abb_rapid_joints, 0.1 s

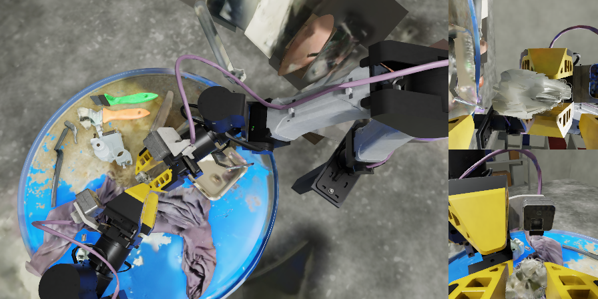R joints 32 97 39 49 -39 -4, 309 11 179, 30 95 -11, 95 -31 -2, 26. L joints -23 99 34 58 60 -86, 291 33 165, 13 -99 -6, 4 -6 100, 82. Camera 164 10 742, 12 -22 -97, -79 -61 4
T_ROB_R: MoveAbsJ [32.3,96.6,39.5,48.7,-39.4,-4.5], vmax, fine, tool0;
T_ROB_R: g_MoveTo 26.1;
T_ROB_L: MoveAbsJ [-22.8,99.3,34.2,58.1,59.8,-85.7], vmax, fine, tool0;
T_ROB_L: g_MoveTo 81.7;

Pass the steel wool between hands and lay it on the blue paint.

T_ROB_R: MoveAbsJ [32.3,96.6,39.5,48.6,-39.4,-4.5], vmax, fine, tool0;
T_ROB_R: g_MoveTo 20.3;
T_ROB_L: MoveAbsJ [-25.6,102.9,38.0,60.4,54.4,-87.3], vmax, fine, tool0;
T_ROB_L: g_MoveTo 82.1;
